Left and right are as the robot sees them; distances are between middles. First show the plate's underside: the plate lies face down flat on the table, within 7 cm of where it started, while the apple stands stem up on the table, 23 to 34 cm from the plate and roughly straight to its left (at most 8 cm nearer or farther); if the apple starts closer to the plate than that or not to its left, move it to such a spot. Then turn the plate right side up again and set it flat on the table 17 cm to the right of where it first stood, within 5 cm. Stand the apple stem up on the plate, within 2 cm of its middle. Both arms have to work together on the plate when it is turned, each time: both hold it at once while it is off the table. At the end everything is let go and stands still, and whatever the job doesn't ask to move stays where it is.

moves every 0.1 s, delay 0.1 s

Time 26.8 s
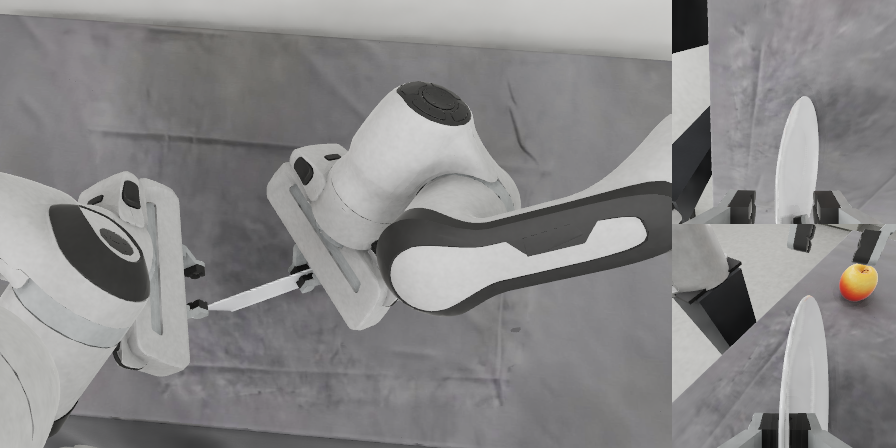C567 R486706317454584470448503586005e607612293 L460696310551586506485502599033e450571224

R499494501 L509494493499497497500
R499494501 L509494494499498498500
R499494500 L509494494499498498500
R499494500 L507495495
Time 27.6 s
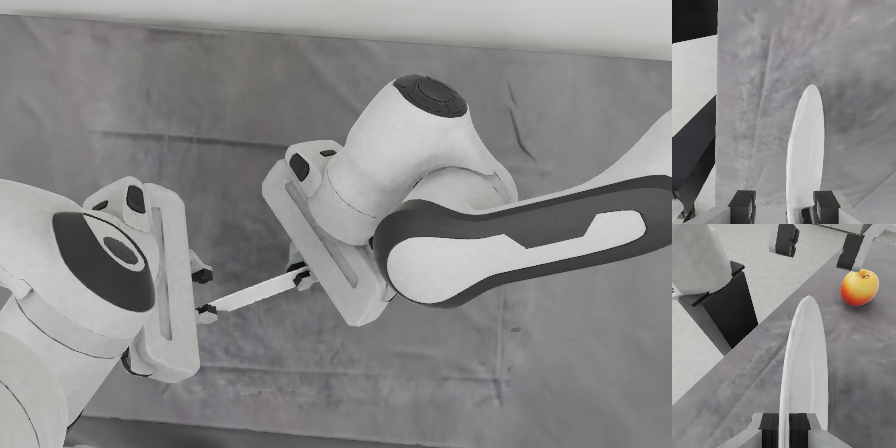C567 R485705317454583468446503584005e607613294 L463694308552585506482503598033e451571219

R502500500
hold
hold
hold
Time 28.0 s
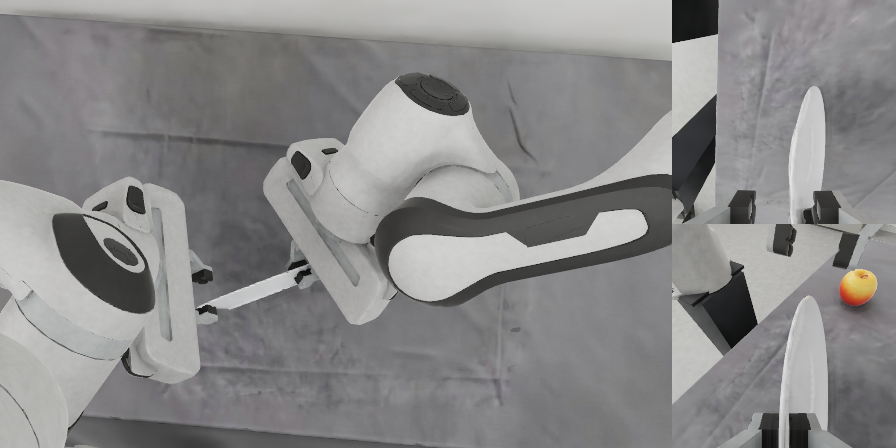C567 R486705317454583468447503585005e607613293 L463694308552585507482503598033e452571219

hold
hold
hold
hold
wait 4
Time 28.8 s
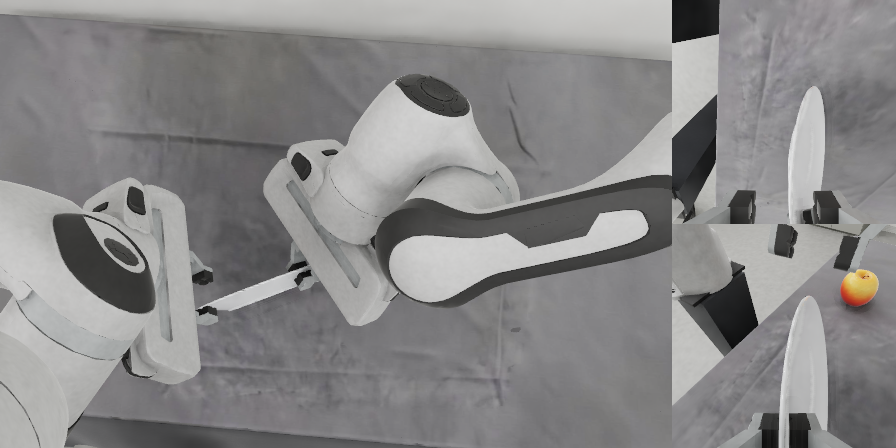C567 R486705317454583468446503584005e607613293 L463694308552585506482504598033e452571219

L499499502
L499499502
L501503503501500499500
L503507503502500498500
L506515505504501497496
L509521506506502497500
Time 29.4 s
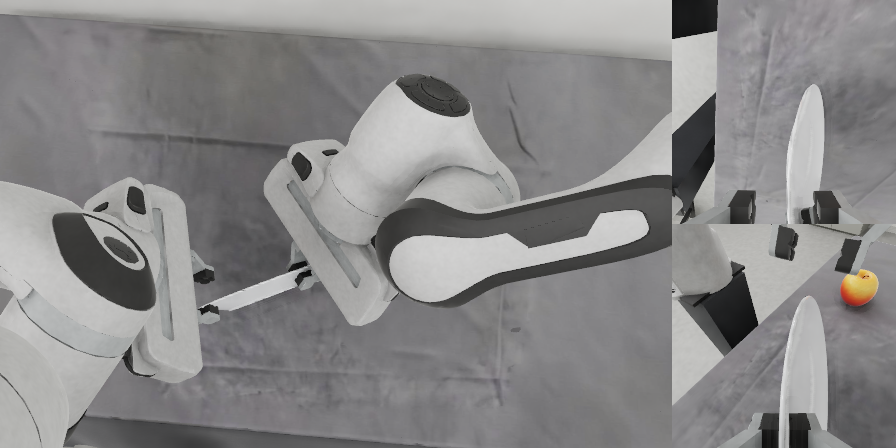C567 R486705317454583468447503584005e607613293 L464695309554584507481504598032e451571221

L512526506505502498495
L514528506504502499500
L513525505502502501500
L511522505502502502500
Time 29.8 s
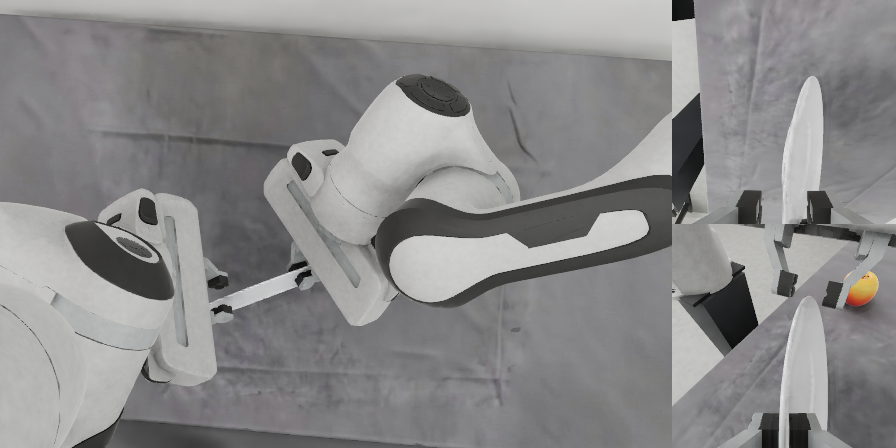C567 R486705317454583468447503584005e607613293 L467701310557582511481500598026e450570229

L507515504501502502495
L503509504502502502495
L500504503502502501491
L499502502502501501493
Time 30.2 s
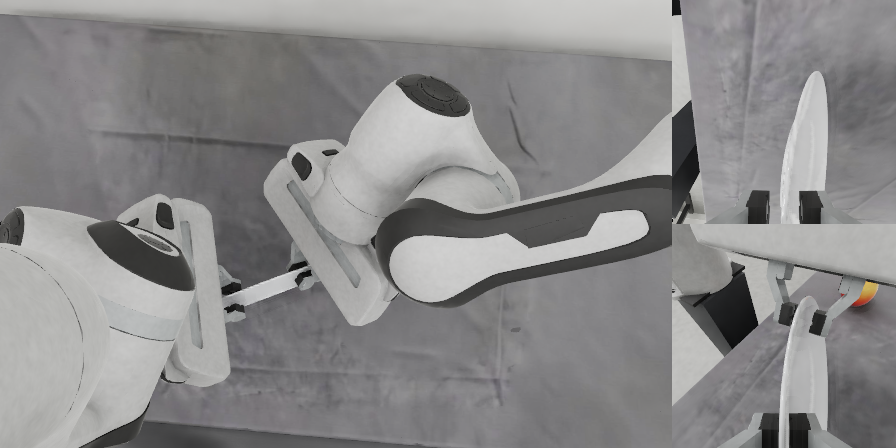C567 R486705317454583468447503584005e607613293 L470705311557582510482501598017e449570236

L499501502502501501495
L499501501502501502495
R500495500499501499500 L499496501500501501495
R500490500497501499500 L499491501498501500500
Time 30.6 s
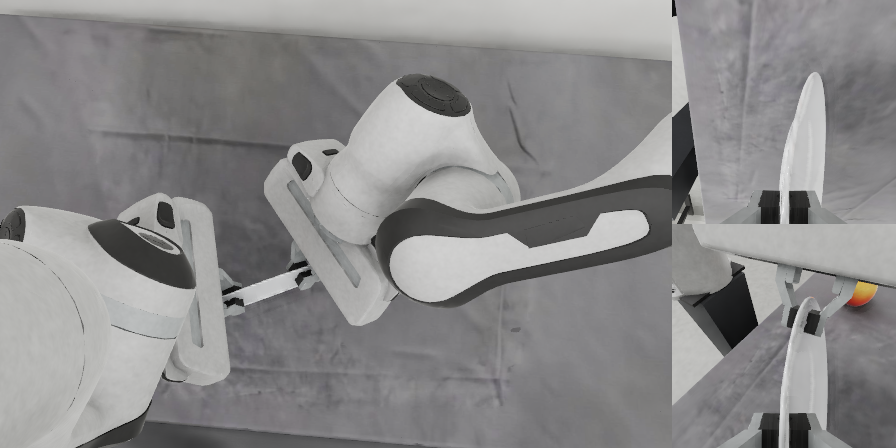C567 R486705317454583468447503585005e607613293 L469705311557582510483500598005e449571237

R500480499492501497500 L500480500492502499500
R500470497486502496500 L500469498486502497495
R500464495480502495500 L500462495480501496506
R500461493475503495500 L499459493477501495500
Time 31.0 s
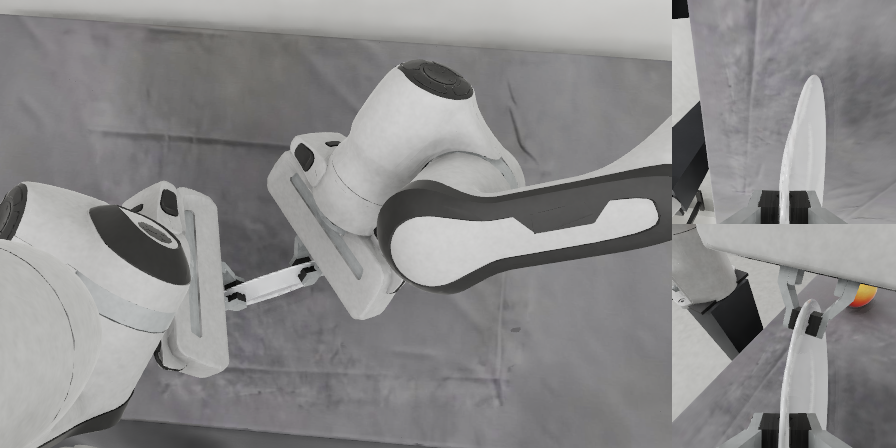C567 R487700317456582463448510585005e609612292 L471701311558581502486507599005e449570235

R500469489472503495500 L499466489474501495500
R501477486470503495500 L500473486472501495500
R501491484469503495500 L501487485471501495500
R502502484469503495500 L501497485470502495500
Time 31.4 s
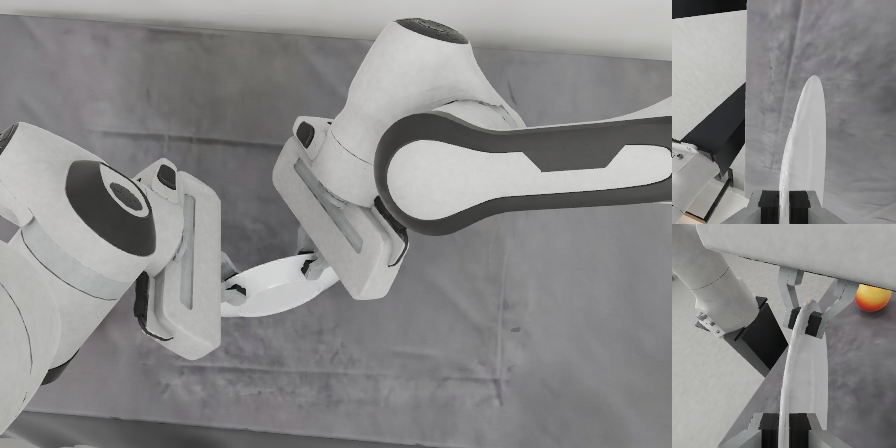C567 R489691314459574446453533582005e610612291 L472692309563575482490530595005e448570233

R501517486469503495500 L500512488469502495500
R500528489468503494500 L499524490468502495500
R499536492470502495500 L498532494470502495500
R497540495472502495500 L497536497472503495500
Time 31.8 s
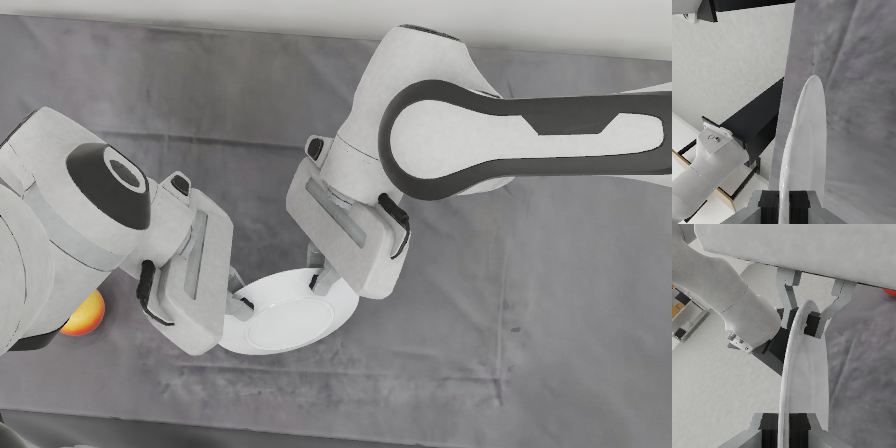C567 R491695310461560430458556572005e610619295 L474695304567565463495554584005e446572244

R496534498478501496500e484535524 L495531500478502496500
R495526500483501497500e485528519 L494523502483502497500
R494515501488500498500 L494513502488501498500
R494508501492499499500 L494505501492501500500
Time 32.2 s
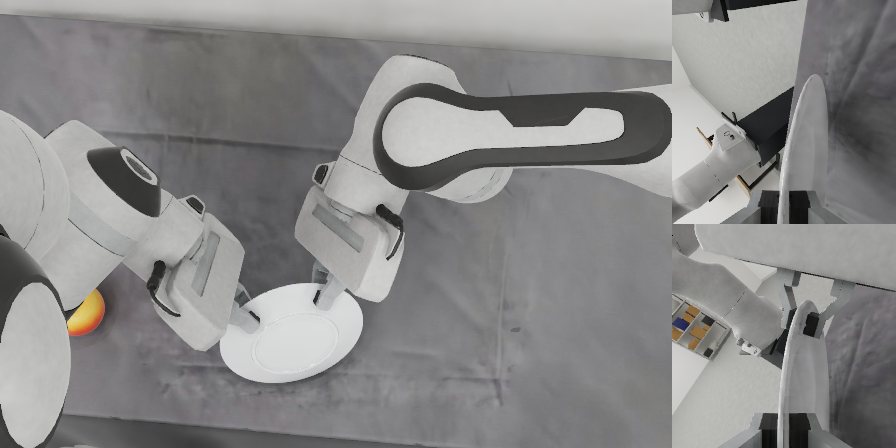C567 R492705309461549422462569562005e608627300 L475706304569554451499568573005e442577263

R494503500494499499500 L494501500494501501500
R495504498494498499500 L494501498495501502500
R495504497495498499540 L495501497496501502500
R495504496495498499540 L495501497496501502500
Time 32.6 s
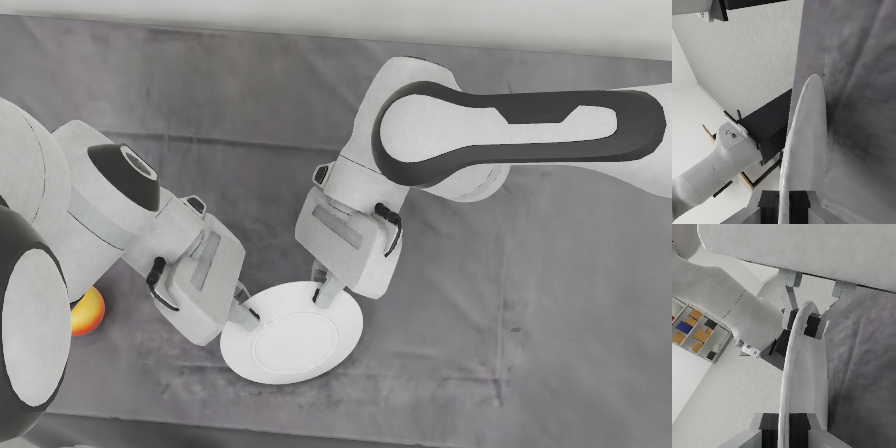C567 R491706310461547421463570560011e607628301 L475707305569552450500570572005e441579266

R499501504495498499527 L495501497495500502500
R503497512495499499506 L495501497495500502500
R509492523496499499500 L495501500494498505500
R512487530496499499500 L496502502493495507500
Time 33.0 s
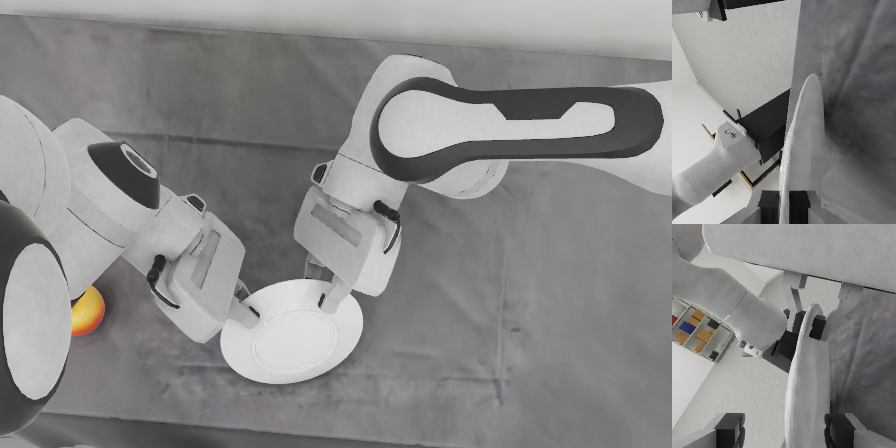C567 R491706311461546420462571559044e607628301 L475707306569552450500570572005e441579267

R513488526497499499500 L498502504492493511500
R512491520 L499502506491492513500
R511495514498499498500 L502502507491491515500
R510497510499499498500 L503502507491491515500
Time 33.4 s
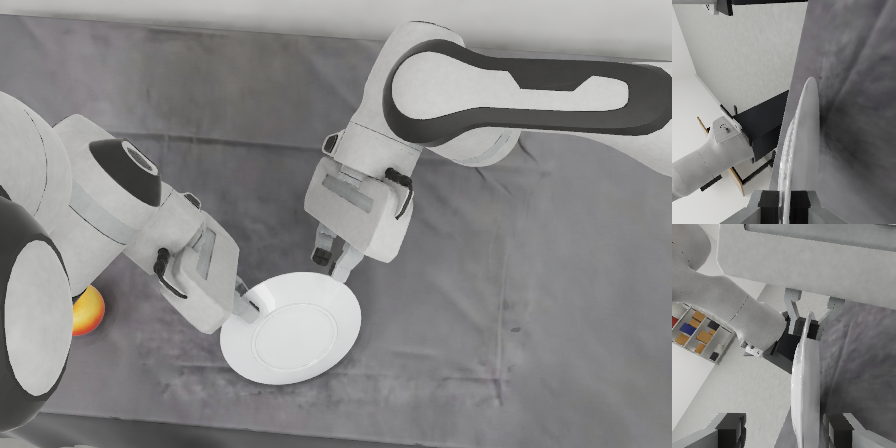C567 R494702319461546420463571560043e607628301 L474708308569554451490574567006e441579267

R510500505501500496500 L503503509491491517500
R511503500502500495500 L502504510490490518500
R512506497504501493500 L502505511489490519500
R512508494505501492500 L501506512489490519500
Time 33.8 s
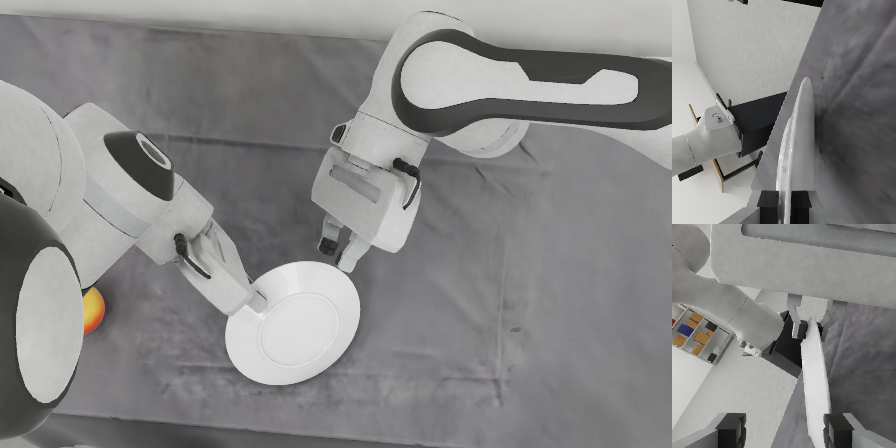C567 R496701321460547421464571561043e608627300 L476708311566558452475577558006e442579268

R515512490508503489500 L496511516488491519500
R517514487511504487500e500464483 L492517520486492519500
R520516484512505486500e500459479 L485524521489495515514
R522516482513505485500 L479529522493497511500
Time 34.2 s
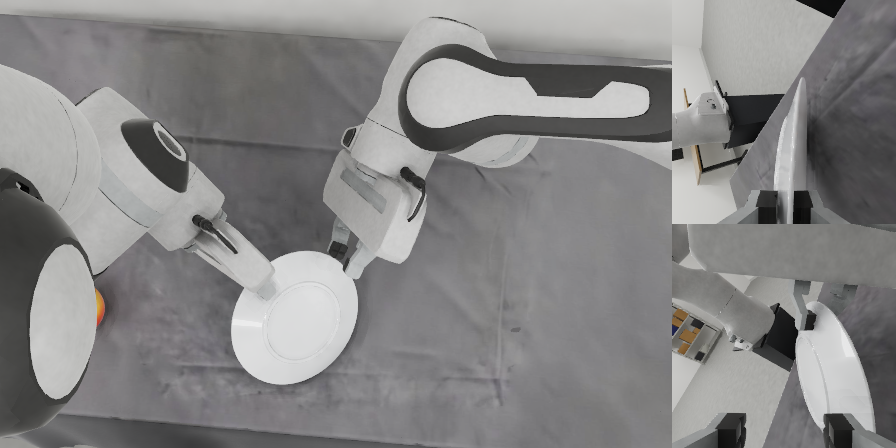C567 R499703320460555427470568567043e609622297 L477710315562562452458578546009e443581270

R523517482514505484505 L477532518495499507500
R524517483514505483505 L479531514496500505491
R523517484514505483500 L483527512497500504495
R521517485514505484500 L485525511499501504500
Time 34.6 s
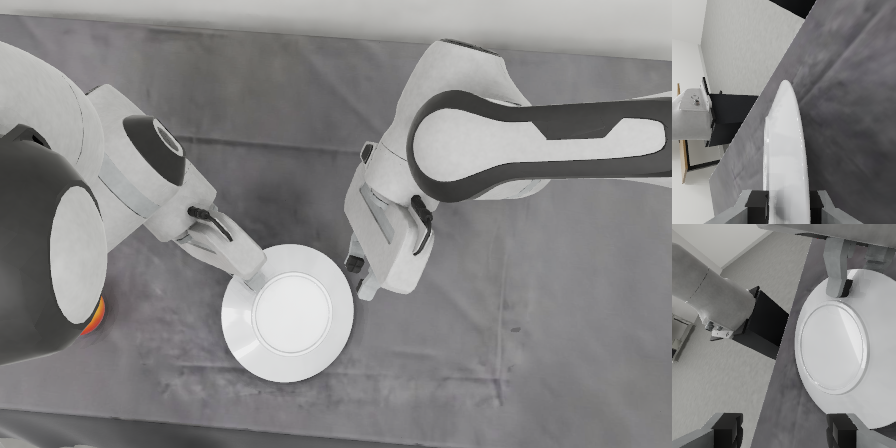C567 R504707316462567437481562577047e610613292 L472719320560563451453577543018e441586279

R519517486514506484500 L485525509502501507500
R517517486514506484500 L484527509505501510500
R516518488514506484500 L485526507509502513514
R514518489514506484500 L486526507512502516500
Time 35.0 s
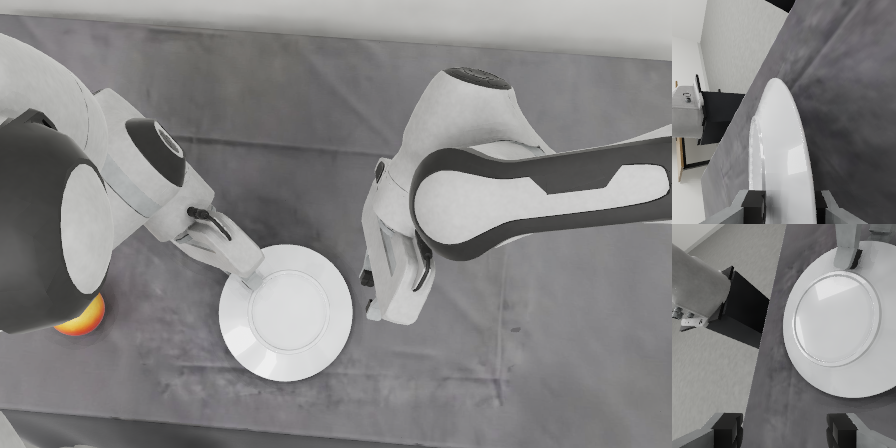C567 R507711312467579448493553585047e608604286 L470724323559565452451576543023e441589283

R513518491514506484500 L490520501511502516511
R511519492514506484500 L496508494509502514500
R509520494514506483500 L495497494505502510509
R507521495514506483500 L492492496503501507507
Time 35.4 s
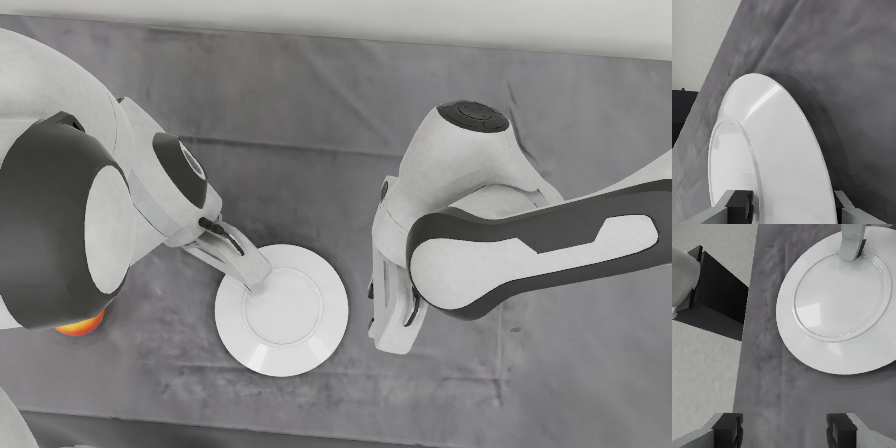C567 R508715309473588461503542591047e601596283 L469732325549577460442563551037e443591284

R505521497515506483500 L487485500504506506512
R504520498515506484500 L483480503507511507509
R503519500515506484500 L481481503511516508512
R503518501516506484500 L483483500514519508506
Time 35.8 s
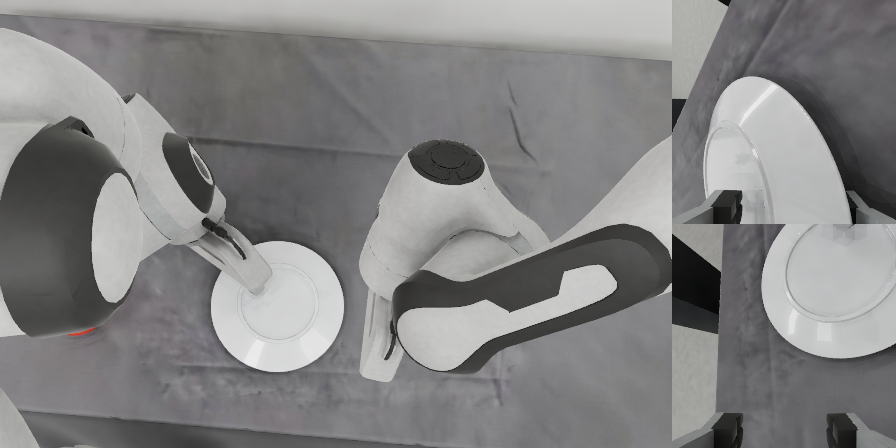C567 R508721306481594473513530595047e589590282 L467732326543581461443558558049e445590283

R502516502516506485500 L486486496515522508508
R501514503516506485500 L489488492515523508506
R501513504515506486500 L490490490515523508508
R500512505515506488500 L489491490515523507506
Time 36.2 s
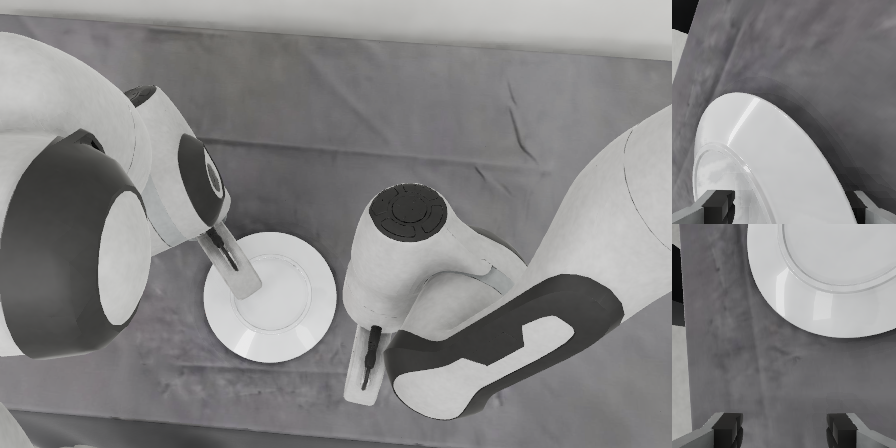C567 R507727303493599485521516597047e574587282 L465732327529589465454545577057e447587280

R501511507512505491500 L489491489514522507508
R500510509509504494500 L489491489513520506506
R501508512507503496500 L491490490511517505500
R501507514505503497500 L491491490512519506505
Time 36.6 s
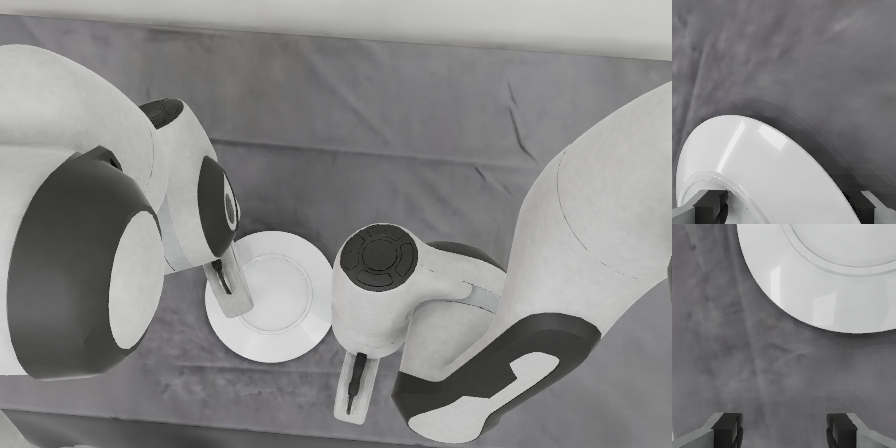C567 R507731301500600494525506597047e564586281 L464733327518595473469532590065e449586278

R500506513504502498500 L490493489513521507505
R499505512503502499500 L489495488515523507507
R498504511503501499500 L488498487516524507505
R500500500500500500500 L500500500500500500500
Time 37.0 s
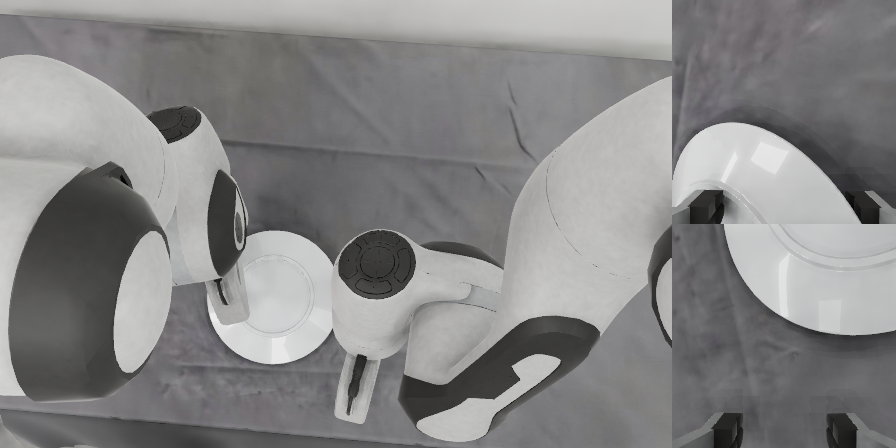C567 R508732302502600497526503597047e562587281 L464732327512597479481523595070e450585276

L500500500500500500500
L500497504
R501500503 L500496504
R501501505 L500498504
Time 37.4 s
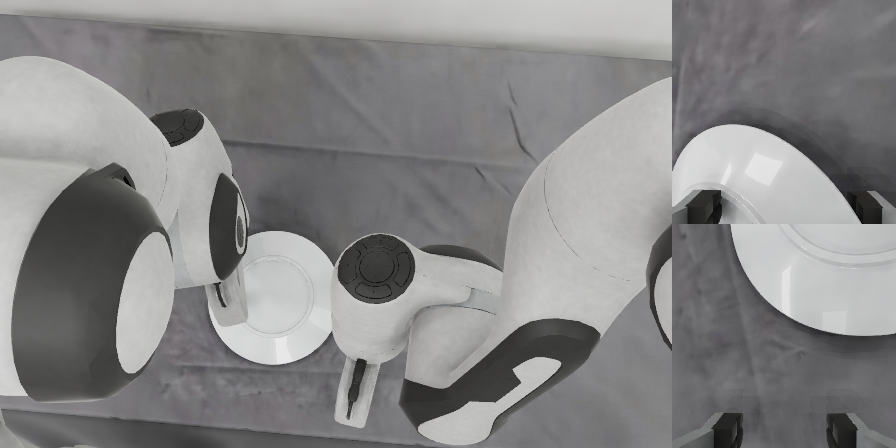C567 R507733301502600496525503597047e561587281 L464732327512597479482522596071e451585276

R501502505 L500499504
R500502511502501499500 L497499502504505502500
R499502516503502499500 L495499500506509503500
R498501519503502499500 L493499499508510504500
R497502517503502499500 L489499496510513505500
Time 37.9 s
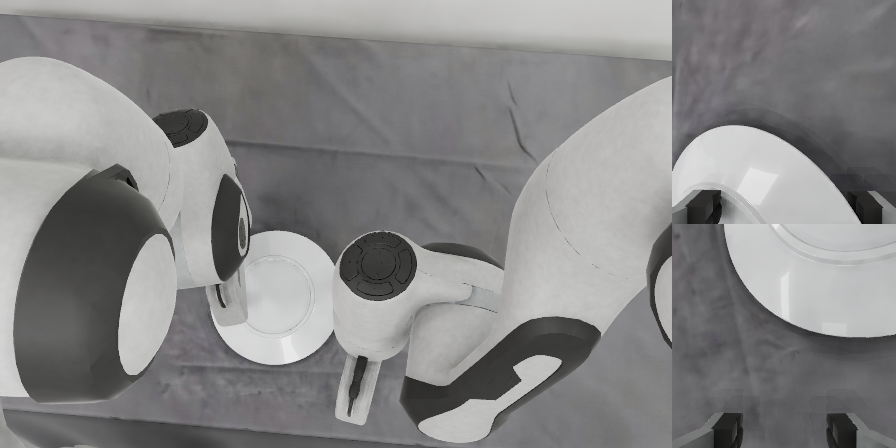C567 R508733302502600497526503596047e562587281 L465732327510597480487521597072e451584276

R497502512 L485500494512515506500
R498503508 L483502493511513506500
R498503506 L479504490511514506500
R498503506 L476506489512516507500
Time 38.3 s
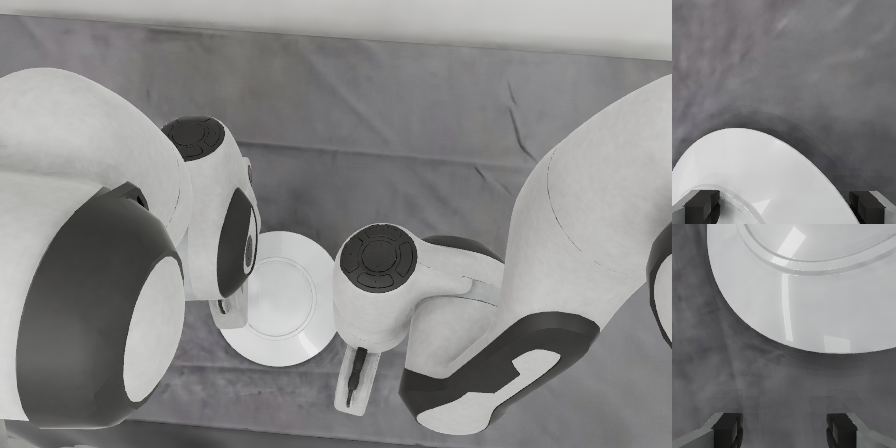C567 R508732305501600498527502596047e562587281 L466730327506599488497513599074e453583273

R498503506 L475509488510515506500
R497503505 L476512488510515506505
R498503503 L479515488510515506505
R500500500 L500500500500500500500
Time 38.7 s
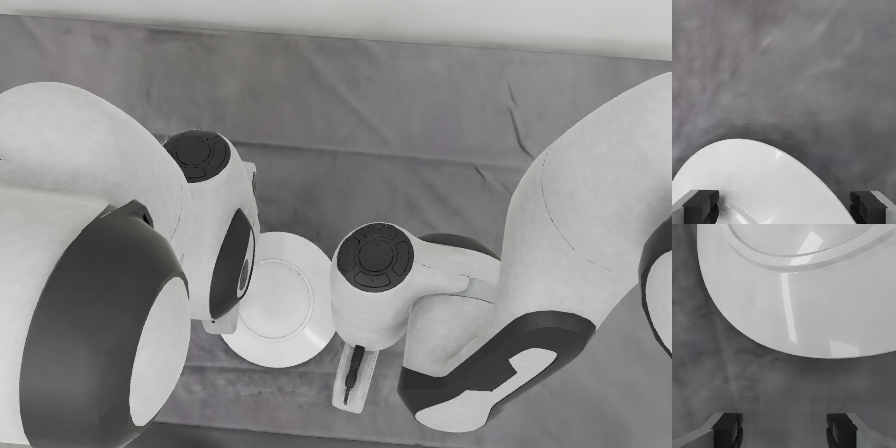C567 R507733306502600499528501596047e561587281 L465728328501600496507504600076e454582271

R500500500 L500500500500500500500
L505494503499497499500
L502493504
L500494501
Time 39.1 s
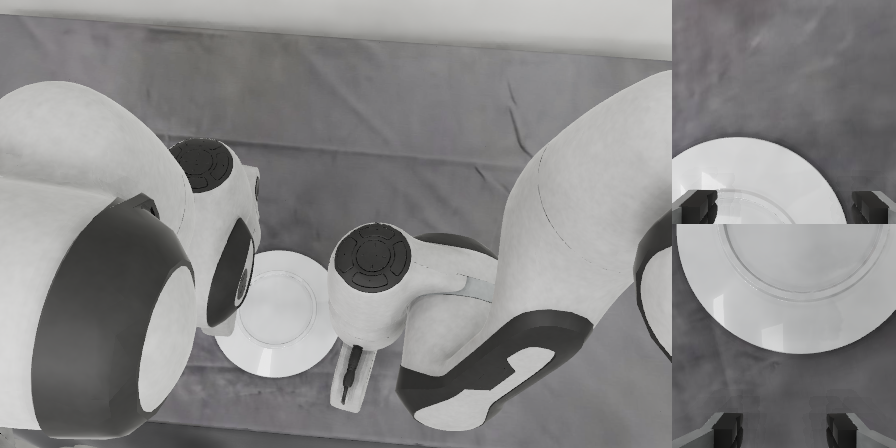C567 R507733306502600499528500596047e560587281 L465730328500600498510502599077e454583273

R501500500 L499496499
R501501500 L499498498
R501501498 L495500494499499501500
R501501497499499500500 L492501491500501501500
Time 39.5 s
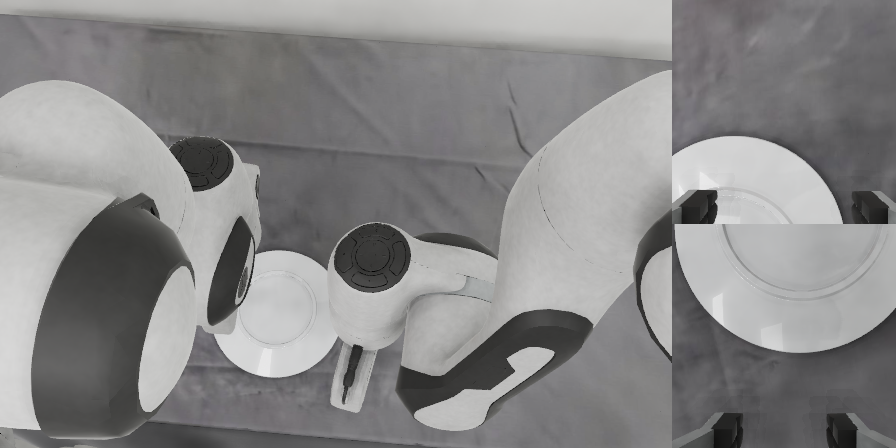C567 R507733306502600499528500596047e560587282 L465730328501600498510502600077e454583273

R501500496 L489503489501502502500
R501500496 L489502490
R501500497 L489502490502502502500
R501499497 L490502491502502502500
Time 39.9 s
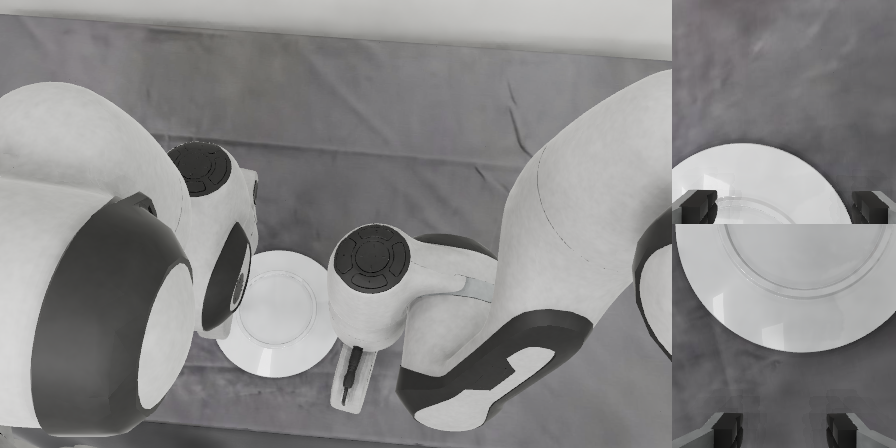C567 R507733305502600499528501596047e560588282 L463730327499600498512502599077e454583273

R501499497 L490502490503503502500
R501499497 L491503489503503502500
R501499497 L492503489503503502500
R501499498 L494502491502502501500
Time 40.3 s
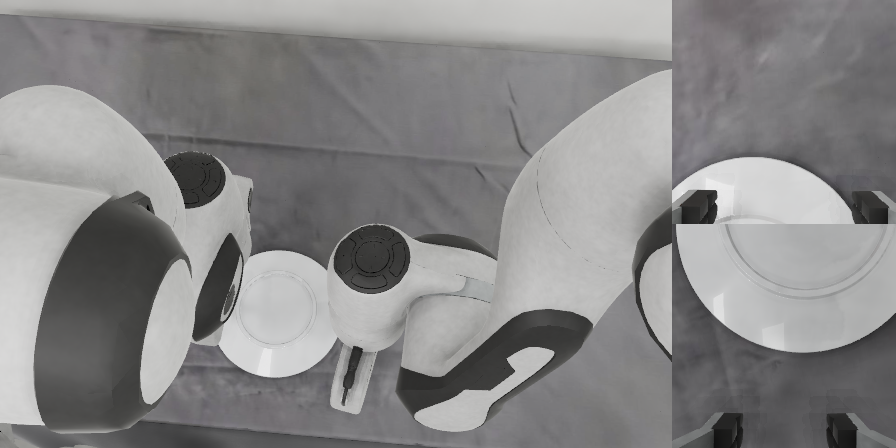C567 R507733305502600499528501596047e560588282 L461731325498600499514501599077e454583273

R501499498 L496500493
R502499499 L497499495
R502499500 L497499496
R502499500 L497499496
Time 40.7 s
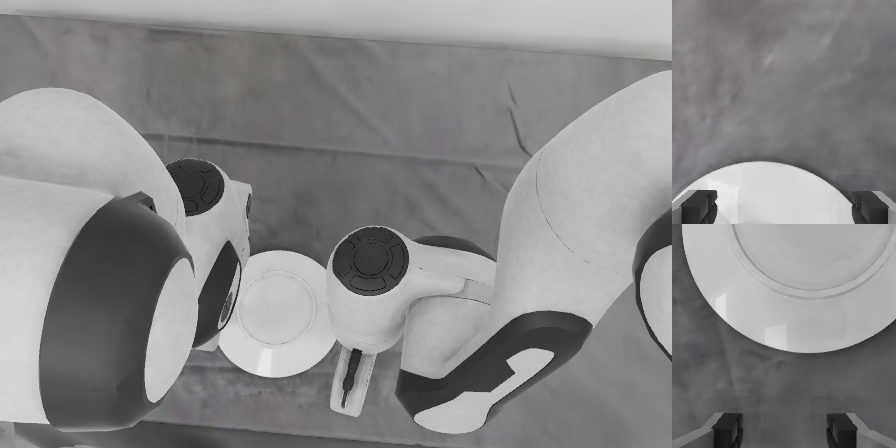C567 R507733305502600498527501596047e560588282 L460732324498600500515501599077e454583273

L497499496
L497499496
L498499497
L499498498
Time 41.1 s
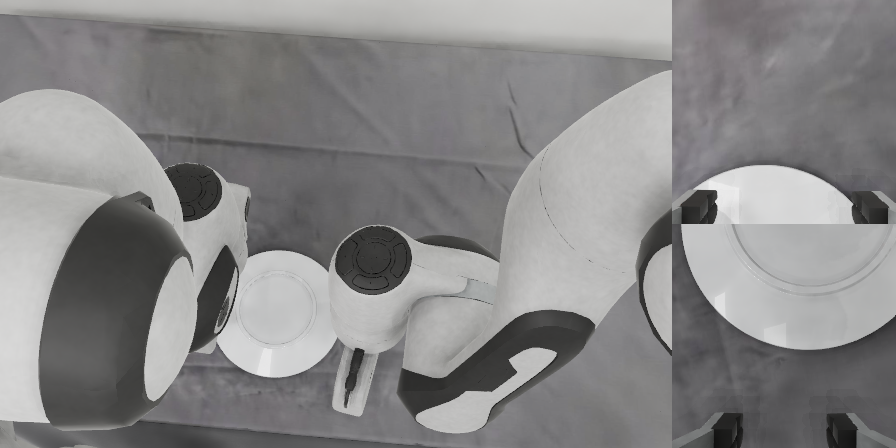C567 R507733305502600498527501596047e561587282 L460732323497600501516500599077e454583273

L500498499
L501498500
L501498500
L501498500
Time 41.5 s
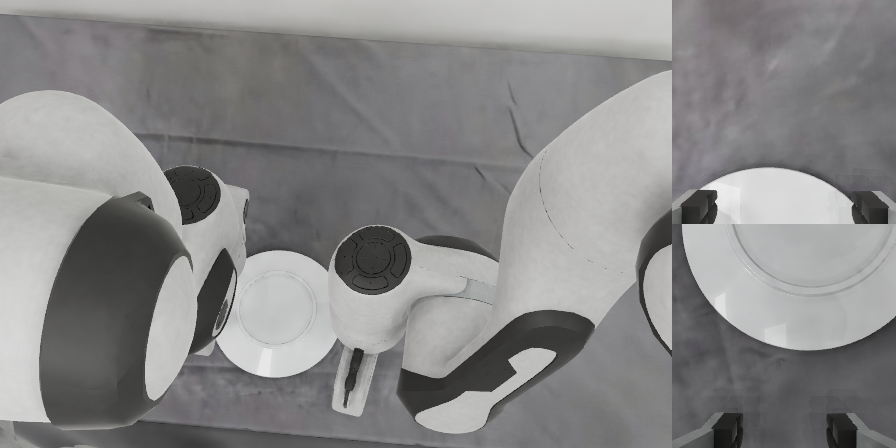C567 R507733305502600498527501596047e561587282 L459732323497600501516500599077e454583273

L501498500
hold
hold
hold
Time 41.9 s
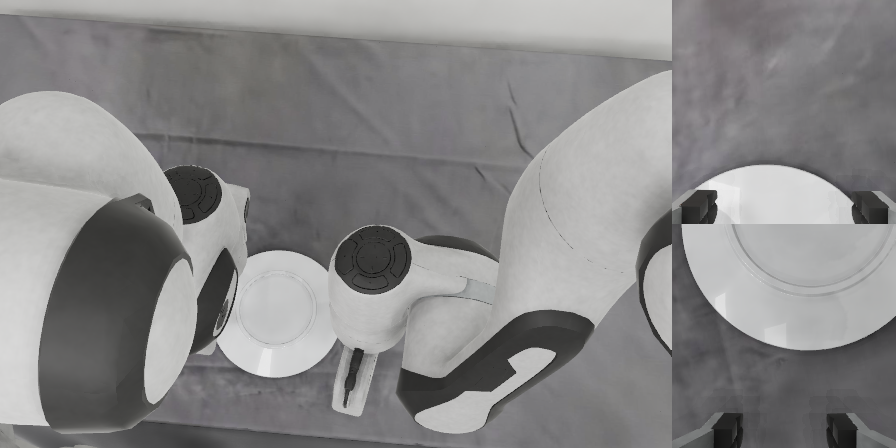C567 R507733305502600498527501596047e561587282 L460732323497600501516499599077e454583273

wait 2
L500497500499499500500
R500500500 L500495501499498500500
R498500502 L497495503
R495500504 L495497504
R491501507 L491500506
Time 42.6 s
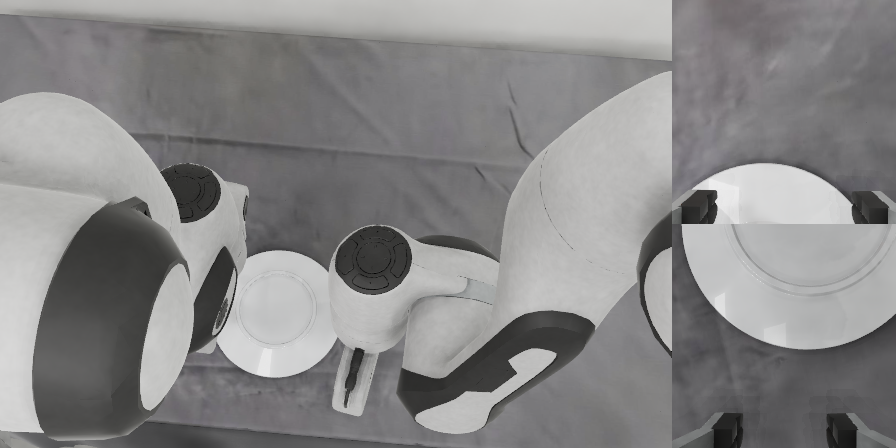C567 R507733305502600498527501596047e561587282 L460731324497600502514499599077e454582272

R489501510 L489502508
R488502512 L488503509499501500500
R488503512 L488503510
R488504510 L489504511
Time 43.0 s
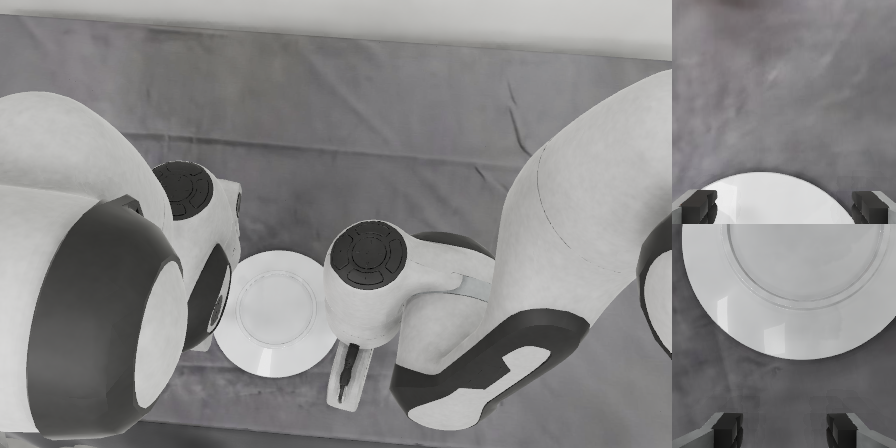C567 R505732306502600499527501596047e560587281 L458730324497600502513498599077e453582272

R488506510 L489505512499503500500
R488507509 L489506512499503500500
R489508508 L490506511498504500500
R490509506 L492507510498503501500
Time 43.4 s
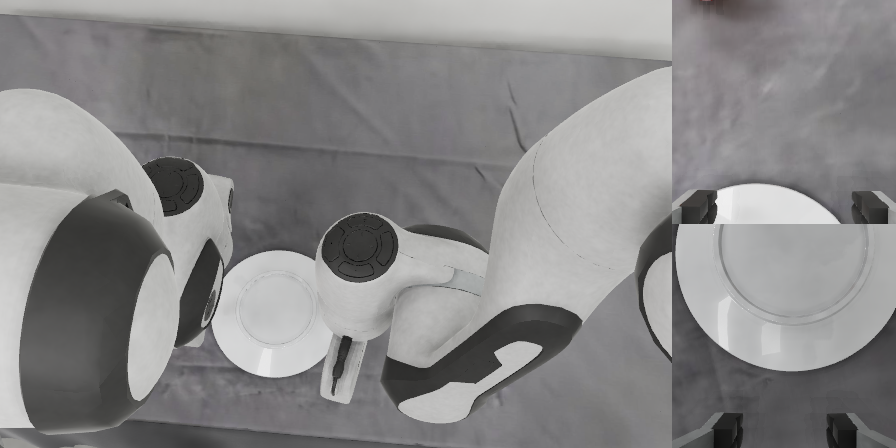C567 R504731308502600500527500596047e560587281 L455730326497600503513498599077e452582272

R492509504 L495507508498503501500
R493509503 L496507507498503500500
R494508503 L498508507498503500500
R494508503 L498508507498503500500
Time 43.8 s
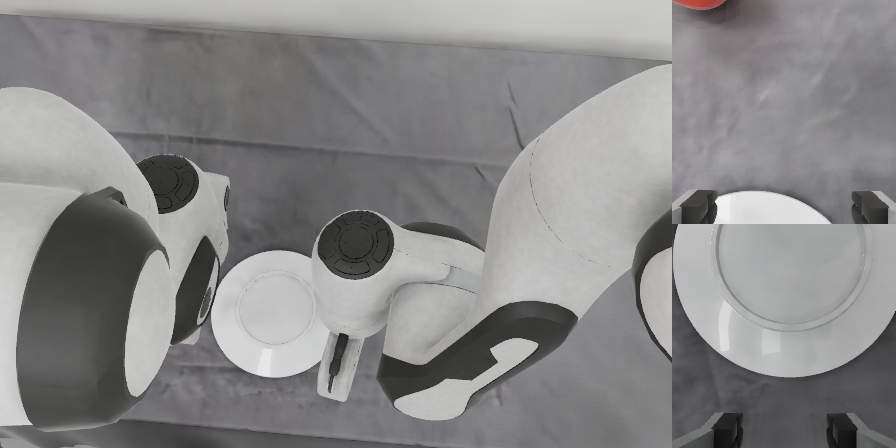C567 R503731309502600500527500596047e560588282 L454730326497600503513498599077e451582272

R494507503 L498507506
R496506502 L499506504
R498504501 L500503502
hold
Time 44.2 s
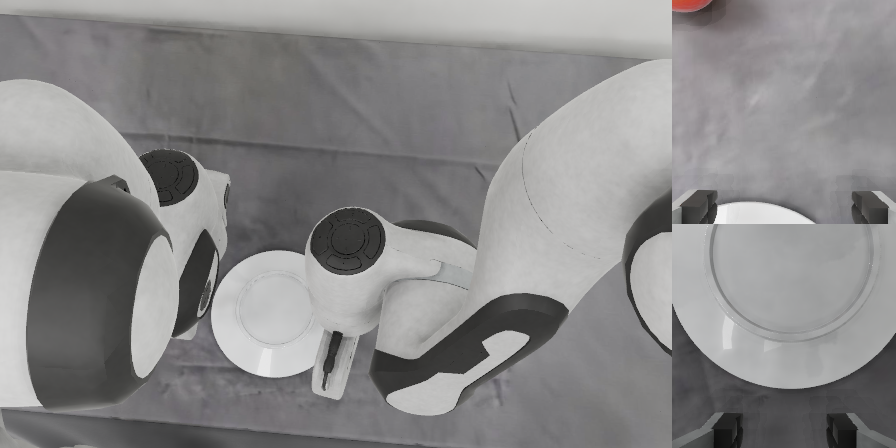C567 R501733309502600498527501596047e560590284 L453732328497600501516499599077e451583274

hold
R502498501 L501498499
R502498501 L500498499
R502498501 L500498499
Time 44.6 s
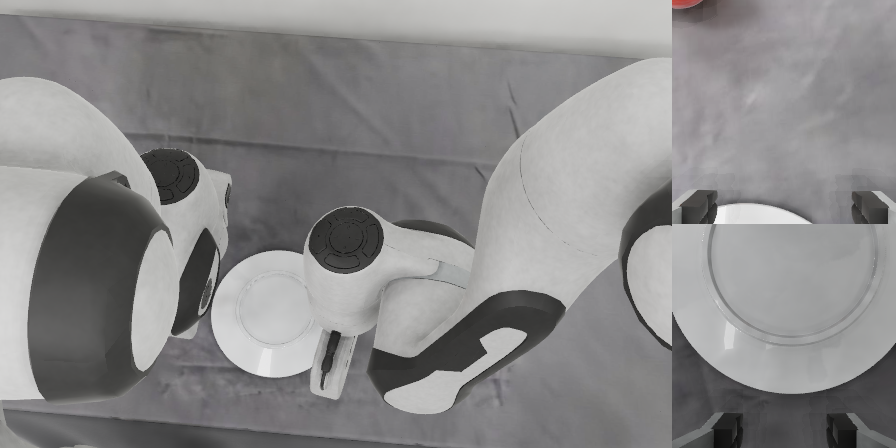C567 R501734309502600497527502596047e560590285 L454732328497600501516499599077e451584275

R502498501 L500498499
R502498501 L500498499
R502498500 L500498499
R502498500 L500498499
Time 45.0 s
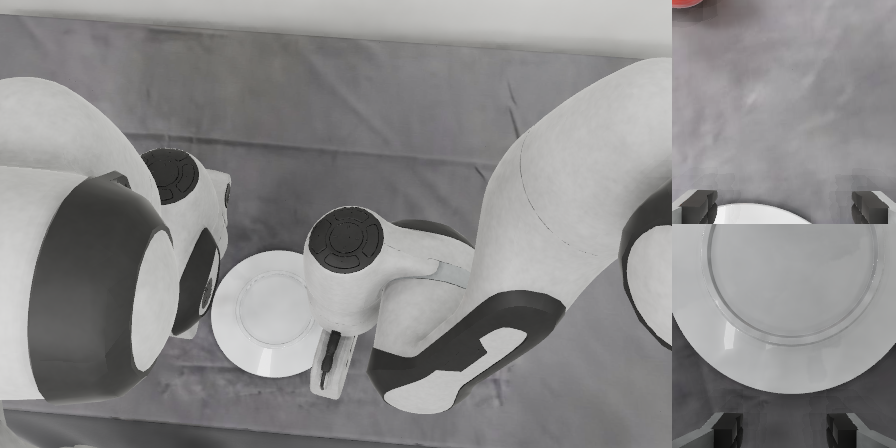C567 R501734310502600498527502596047e560590285 L454732328497600501516499599077e451584275

R502498500 L500498499
R502498500 L500498499
R502498500 L500498499
L500498499
R501499498 L500499498
R501500498 L500499498
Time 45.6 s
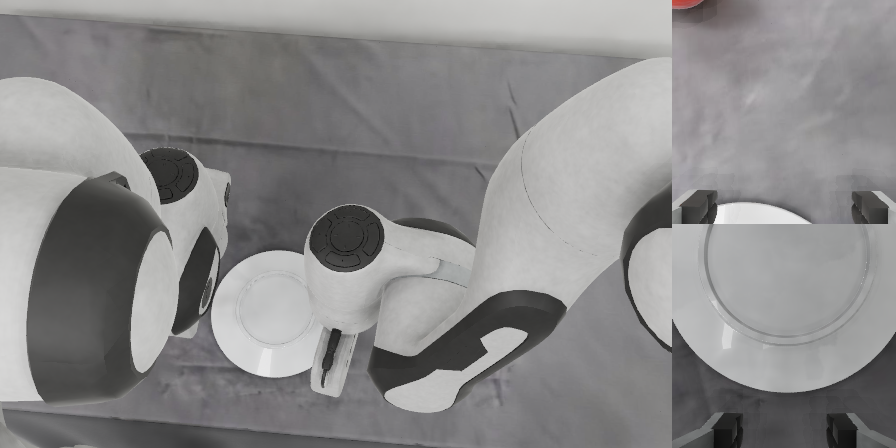C567 R501733310502600498527501596047e560590285 L454732328497600501516499599077e451584275

R501500498 L500500498
L500500498
hold
hold
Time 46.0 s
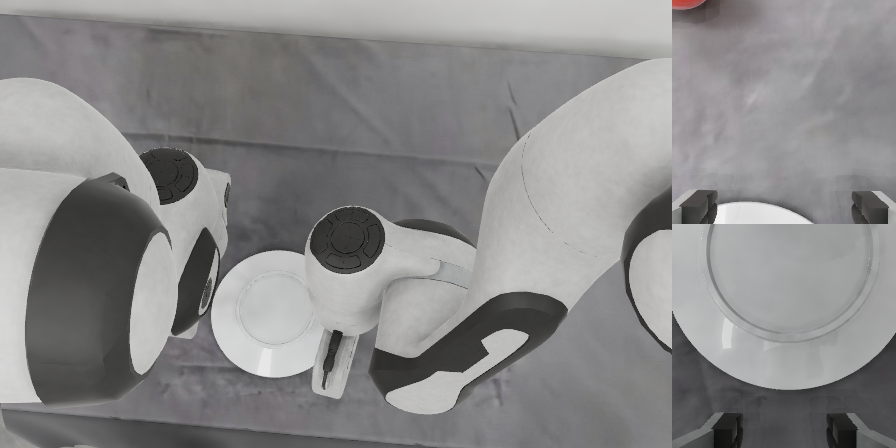C567 R501733310502600498527501596047e560590285 L454732328497600501516499599077e451584275

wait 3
R499502500 L500502501
R499504500 L500504502
R499507500 L500507503
R499509500 L501510504
